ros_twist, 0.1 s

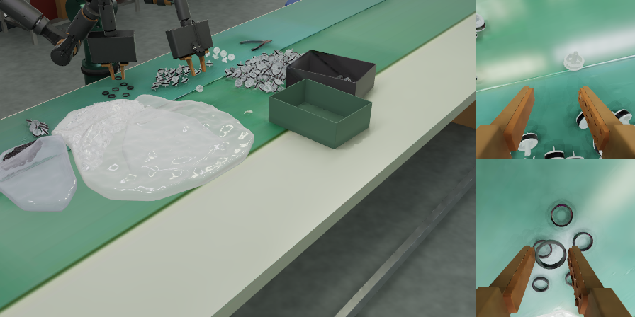R 371 -203 46, -5 10 -99, 75 66 3, 24. L 544 -10 50, 34 -3 -94, -22 -97 -4, 34. Camera 1802 -1306 826, -55 65 -53, 77 64 0

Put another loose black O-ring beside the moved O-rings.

right_twist: {linear: {x: -0.092, y: -0.024, z: -0.059}, angular: {x: 0.15, y: 0.11, z: 0.09}}
right_gripper: {position: 0.020}
left_twist: {linear: {x: 0.074, y: -0.079, z: 0.010}, angular: {x: 0.09, y: -0.10, z: 0.10}}
left_gripper: {position: 0.033}
